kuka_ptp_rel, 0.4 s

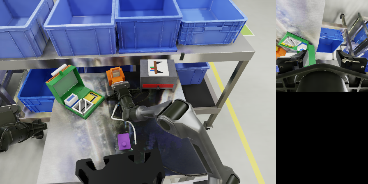R joints 40 134 -80 44 -45 -28, 524 -4 54, 96 17 -21, -17 98 0, 20. L joints 9 56 -38 -4 36 4, 266 332 160, 64 8 -77, -12 99 0, 73. Camera -116 -6 739, 65 -9 -76, -14 -99 0

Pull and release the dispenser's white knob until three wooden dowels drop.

R: PTP_REL {A1 0.86, A2 -1.85, A3 3.92, A4 -0.24, A5 -1.88, A6 1.37}
R: GRIP(0.0)
L: GRIP(73.7)
